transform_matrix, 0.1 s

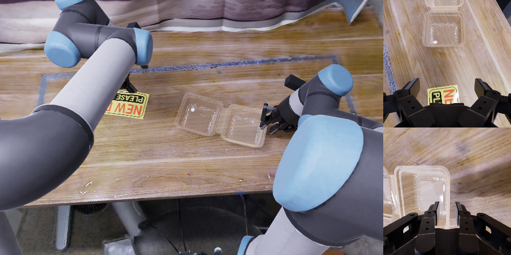R 469 -228 70, 13 34 -93, -32 -87 -37, 26. L 598 144 177, -16 -41 -90, -93 36 0, 85. Camera -18 32 965, 49 -3 -87, -7 -100 -1
right matrix: 0.937 -0.325 0.127 0.469 -0.349 -0.872 0.343 -0.228 -0.001 -0.366 -0.931 0.070; gripper: 0.026
left matrix: -0.322 -0.934 -0.156 0.598 -0.840 0.358 -0.407 0.144 0.436 0.000 -0.900 0.177; gripper: 0.085

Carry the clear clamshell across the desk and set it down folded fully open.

right matrix: 0.937 -0.325 0.125 0.470 -0.348 -0.872 0.345 -0.222 -0.003 -0.366 -0.930 0.055; gripper: 0.023
left matrix: -0.323 -0.934 -0.155 0.598 -0.840 0.358 -0.407 0.144 0.435 -0.001 -0.900 0.177
